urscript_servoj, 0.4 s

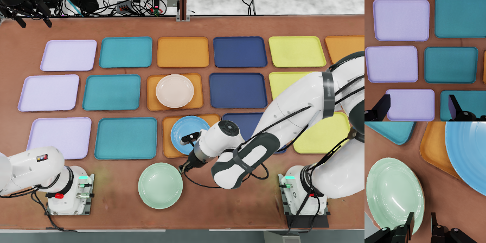R joints 21 25 59 -148 22 181 22, 42 6 72, -24 41 -88, 45 -76 -48, 29. L joints 20 -10 -18 -105 -2 95 1, 501 534 435, 0 0 -100, 2 -100 0, 89. Camera -102 10 1043, 36 1 -93, 0 -100 -1
servoj([0.3725, 0.4283, 1.0312, -2.5776, 0.3806, 3.1639, 0.3800]) # right
rq_move(171) # right
servoj([0.3414, -0.1786, -0.3137, -1.8373, -0.0404, 1.6550, 0.0236]) # left
rq_move(2) # left

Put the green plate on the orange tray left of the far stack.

servoj([0.3706, 0.4433, 1.0305, -2.5700, 0.3777, 3.1651, 0.3758]) # right
rq_move(170) # right
servoj([0.3414, -0.1883, -0.3127, -1.8460, -0.0415, 1.6578, 0.0260]) # left
rq_move(1) # left
